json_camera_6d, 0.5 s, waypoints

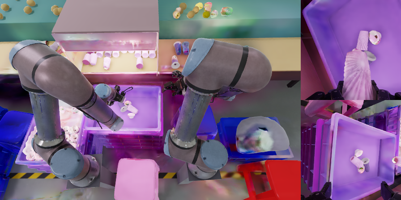R 113 -48 1117, -62 36 70, -79 -28 -55, 87. L -234 -22 1150, 2 8 100, -42 91 -6, 49. Camera 937, -2 -51 -86
{"right": {"position": [0.113, -0.048, 1.117], "rotation": [0.004, 0.890, -0.457, -0.786, -0.280, -0.552], "gripper": 0.087}, "left": {"position": [-0.234, -0.022, 1.150], "rotation": [0.909, 0.414, -0.054, -0.417, 0.907, -0.061], "gripper": 0.049}}

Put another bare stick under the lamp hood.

{"right": {"position": [0.114, -0.048, 1.117], "rotation": [0.003, 0.889, -0.457, -0.786, -0.280, -0.551], "gripper": 0.087}, "left": {"position": [-0.241, -0.133, 1.095], "rotation": [0.278, 0.829, 0.485, -0.960, 0.249, 0.124], "gripper": 0.009}}
